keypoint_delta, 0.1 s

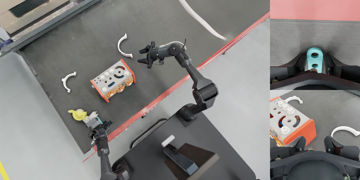R 40 808 404, -80 59 13, 16 0 99, 39. L -220 1006 -9, -22 94 28, -78 0 -63, 33. Camera 1021, 1 97 23, 100 -1 0

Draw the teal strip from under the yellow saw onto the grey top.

R500500500500500496501500504 L505501493527500519476500478
